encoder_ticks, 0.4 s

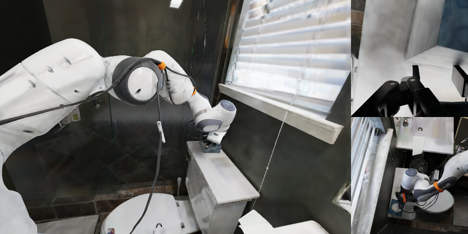R joints -50 50 -2 -78 37 144 82, 547 -602 93, 45 -6 -89, 30 -93 21, 45. Camera -182 -355 558, 93 -2 -38, 1 -100 8
1484,2620,2025,1156,2469,3683,2983,45

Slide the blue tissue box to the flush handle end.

1495,2653,2009,1202,2466,3681,3009,45
